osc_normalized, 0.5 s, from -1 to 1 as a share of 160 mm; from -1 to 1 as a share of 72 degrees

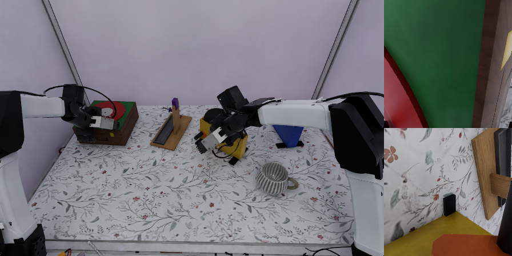R 421 -56 109, 43 44 -79, 50 61 62, 20. L 502 417 79, 57 -4 -82, -82 7 -57, 93. Camera -166 -6 654, 76 3 -65, 3 -100 -2

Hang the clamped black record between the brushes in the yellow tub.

[-0.009, 0.015, 0.000, 0.000, 0.000, 0.000, 1.00, -0.004, 0.003, 0.000, 0.000, 0.000, 0.000, -0.99]
